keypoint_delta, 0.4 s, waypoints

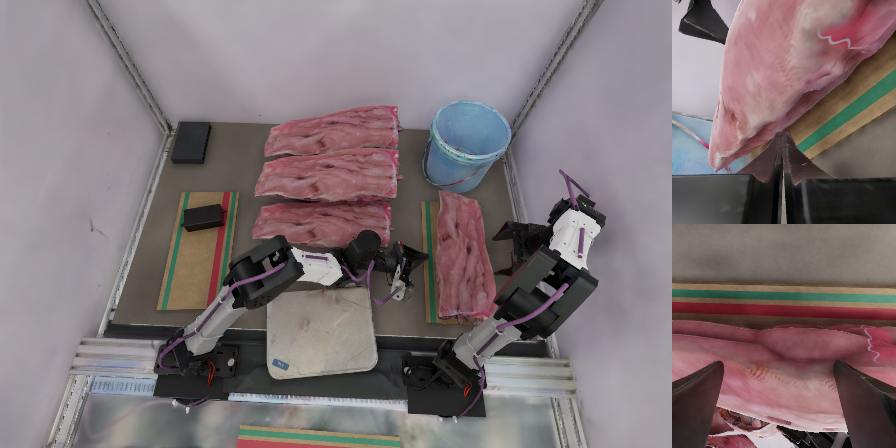R 422 873 367, -14 99 9, -11 8 -99, 91. L 231 897 372, 99 13 -7, -14 85 -51, 0. Camera 968, 0 88 47, 100 0 0

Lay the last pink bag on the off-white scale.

R501500501499500503497499494 L503505501499503498499503498
